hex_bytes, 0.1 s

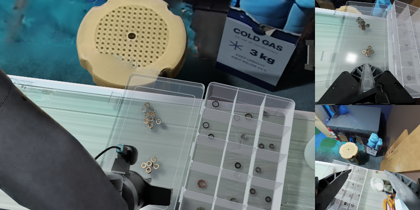R 254 536 322, 1 84 55, 100 -1 -1, 82. L -28 792 205, 21 90 38, 97 -16 -16, 6. Camera 826, 0 91 42, 100 0 0

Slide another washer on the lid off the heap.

80080080080080080001A813803805800800800EF1
